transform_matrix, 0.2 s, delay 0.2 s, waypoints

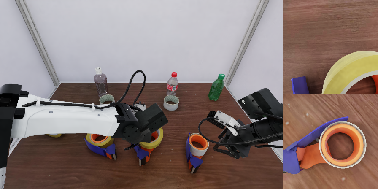R 204 -262 125, 31 38 -87, 77 -64 0, 53. L 283 19 86, 62 -4 -78, -9 -100 -2, 19. Camera -80 6 575, 77 0 -63, 0 -100 0
right matrix: 0.559 0.767 0.314 0.204 0.667 -0.642 0.378 -0.262 0.491 -0.001 -0.871 0.125; gripper: 0.053
left matrix: 0.779 -0.091 0.621 0.283 -0.082 -0.996 -0.043 0.019 0.622 -0.017 -0.783 0.086; gripper: 0.019

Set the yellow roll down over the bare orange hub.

right matrix: 0.567 0.759 0.319 0.204 0.657 -0.651 0.381 -0.261 0.497 -0.007 -0.868 0.125; gripper: 0.054
left matrix: 0.834 -0.120 0.539 0.297 -0.112 -0.993 -0.049 0.016 0.540 -0.020 -0.841 0.076; gripper: 0.003
